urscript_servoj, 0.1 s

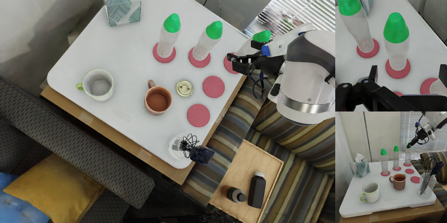R joints -24 35 14 -102 67 153 79, 752 -94 234, 60 40 -69, 51 -86 -6, 88. Camera 456 216 852, 17 -15 -97, -2 -99 14
servoj([-0.4159, 0.6117, 0.2424, -1.7775, 1.1628, 2.6734, 1.3729])
rq_move(1)

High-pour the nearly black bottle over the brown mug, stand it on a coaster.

servoj([-0.4131, 0.5701, 0.2022, -1.8423, 1.1065, 2.6546, 1.4409])
rq_move(0)
